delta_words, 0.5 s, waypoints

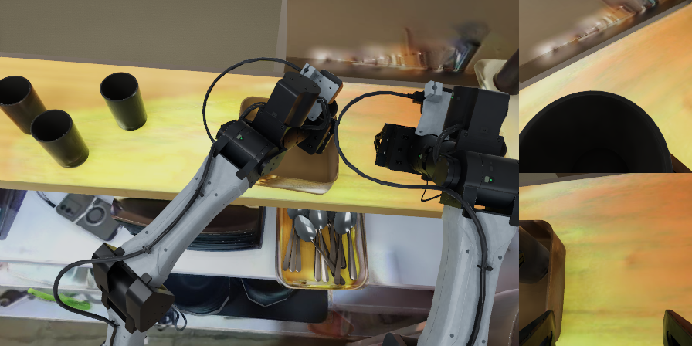R 266 568 357, -8 75 66, 99 15 -5, 70. L 137 609 443, 52 53 67, 79 0 -62, 70. Camera 942, 4 89 46, 100 -5 0

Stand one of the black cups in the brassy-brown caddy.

R open 1 L right 11 down 17 away 8 cw 1 tipright 1 close 6
